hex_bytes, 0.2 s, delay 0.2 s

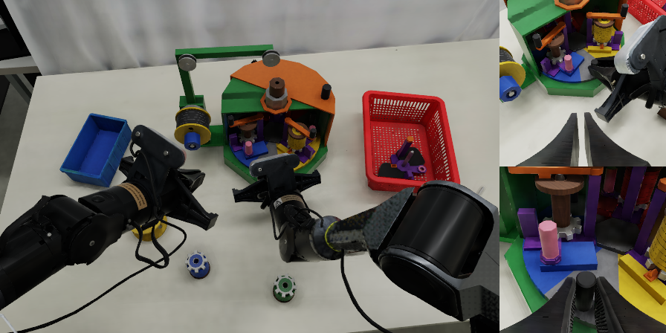R 24 648 384, -20 43 88, 97 0 22, 13. L -94 506 279, 45 64 62, 81 0 -58, 0. Camera 716, -2 86 51, 100 2 0

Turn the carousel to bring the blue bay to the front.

81F8F883680F7F87F1E38800800800800800800FFF
